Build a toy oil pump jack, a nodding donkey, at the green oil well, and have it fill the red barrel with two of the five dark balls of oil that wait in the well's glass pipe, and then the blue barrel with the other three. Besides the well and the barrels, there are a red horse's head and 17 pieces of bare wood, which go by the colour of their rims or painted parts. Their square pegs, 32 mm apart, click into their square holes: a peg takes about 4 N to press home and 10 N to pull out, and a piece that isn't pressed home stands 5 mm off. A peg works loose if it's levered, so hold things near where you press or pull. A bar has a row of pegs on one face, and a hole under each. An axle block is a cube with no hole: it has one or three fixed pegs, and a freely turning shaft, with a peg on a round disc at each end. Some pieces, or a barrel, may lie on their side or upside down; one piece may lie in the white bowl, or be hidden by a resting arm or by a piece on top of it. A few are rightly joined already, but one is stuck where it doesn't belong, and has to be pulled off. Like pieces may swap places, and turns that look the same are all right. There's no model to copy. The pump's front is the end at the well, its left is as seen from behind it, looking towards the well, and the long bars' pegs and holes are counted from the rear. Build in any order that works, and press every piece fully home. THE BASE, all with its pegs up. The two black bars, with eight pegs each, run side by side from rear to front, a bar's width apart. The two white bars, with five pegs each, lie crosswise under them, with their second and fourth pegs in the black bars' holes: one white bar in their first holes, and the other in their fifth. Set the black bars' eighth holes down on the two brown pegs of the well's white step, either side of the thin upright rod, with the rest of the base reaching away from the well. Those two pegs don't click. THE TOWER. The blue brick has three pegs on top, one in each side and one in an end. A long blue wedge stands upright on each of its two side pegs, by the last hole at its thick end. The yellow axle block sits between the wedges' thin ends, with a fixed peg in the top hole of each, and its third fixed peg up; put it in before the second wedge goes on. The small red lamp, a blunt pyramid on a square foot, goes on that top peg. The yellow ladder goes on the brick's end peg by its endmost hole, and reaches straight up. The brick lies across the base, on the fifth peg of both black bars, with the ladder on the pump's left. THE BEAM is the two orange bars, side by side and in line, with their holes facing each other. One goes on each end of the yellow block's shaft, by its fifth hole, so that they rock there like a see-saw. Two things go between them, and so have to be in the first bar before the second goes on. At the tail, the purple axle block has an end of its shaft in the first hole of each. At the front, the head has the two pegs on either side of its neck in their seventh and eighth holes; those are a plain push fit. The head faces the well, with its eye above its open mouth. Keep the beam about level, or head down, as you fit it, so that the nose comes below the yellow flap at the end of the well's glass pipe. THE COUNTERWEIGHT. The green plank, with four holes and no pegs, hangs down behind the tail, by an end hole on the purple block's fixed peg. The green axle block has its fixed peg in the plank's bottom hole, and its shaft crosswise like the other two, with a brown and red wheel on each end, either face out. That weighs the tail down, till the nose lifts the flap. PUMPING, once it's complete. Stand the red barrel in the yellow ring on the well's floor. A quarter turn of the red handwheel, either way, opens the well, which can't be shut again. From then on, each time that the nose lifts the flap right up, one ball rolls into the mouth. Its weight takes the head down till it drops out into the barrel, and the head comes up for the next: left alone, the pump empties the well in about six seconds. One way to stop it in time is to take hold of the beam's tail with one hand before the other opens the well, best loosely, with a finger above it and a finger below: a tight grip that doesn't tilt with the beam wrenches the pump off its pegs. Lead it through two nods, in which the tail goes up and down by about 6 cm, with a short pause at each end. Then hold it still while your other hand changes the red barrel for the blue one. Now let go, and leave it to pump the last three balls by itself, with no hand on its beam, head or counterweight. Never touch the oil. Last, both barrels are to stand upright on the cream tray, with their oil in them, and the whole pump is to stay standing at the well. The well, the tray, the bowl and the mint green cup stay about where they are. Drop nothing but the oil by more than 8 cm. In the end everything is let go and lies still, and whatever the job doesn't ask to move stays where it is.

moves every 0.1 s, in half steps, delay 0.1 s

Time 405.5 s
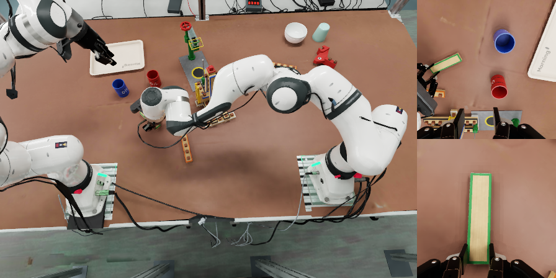C567 R433753375482597519570500572031e559653357 L402683412531594511463501593042e379588289

R502500498498500500470
R502500498500500500470
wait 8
R502492500
R502484500
R502464500
R502442502
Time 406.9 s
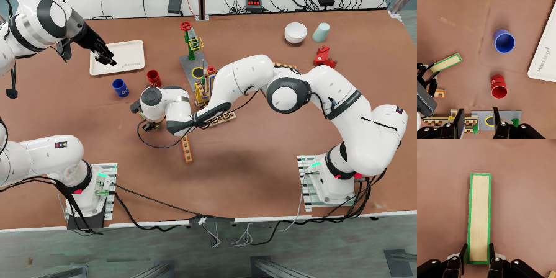C567 R433753374481597518570500571031e559652357 L402683412531594511463501593042e379588289

R511414511
R523390519
R542370531500498494490
R560358538501496490490
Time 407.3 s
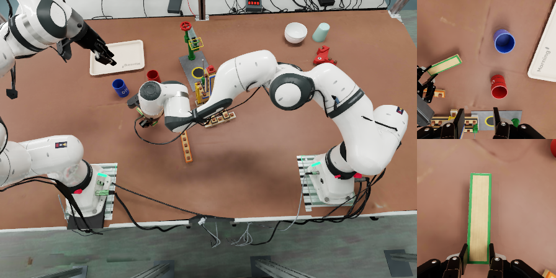C567 R431743376478596519570502571031e561648358 L402683412531594511463501593042e379588289

R572352542499494488490
R580352543499492488490
R582354543499492488490
R582356541499492488490
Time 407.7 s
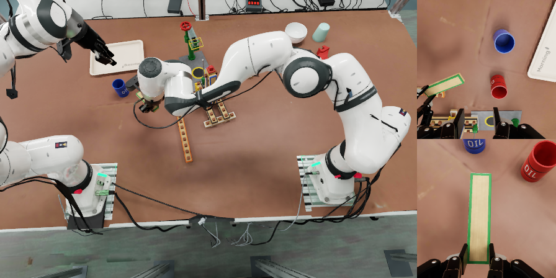C567 R436722384479596519570501572031e568635362 L402683413531594511463501593042e379588289

R582360539499494488490
R580362539497494488490
R588374543497496488490
R593386550497498488490
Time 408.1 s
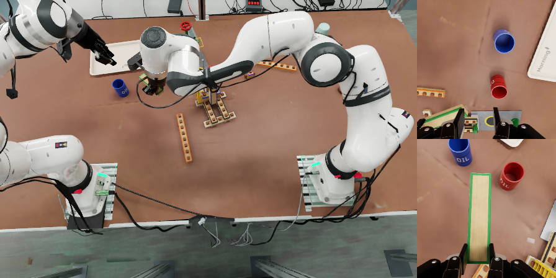C567 R445702392482596519569498573031e576624363 L402683413531594511463501593042e379588289

R595412552497500490490
R595434550495500490490
R594450546495502490490
R573468524494500492490
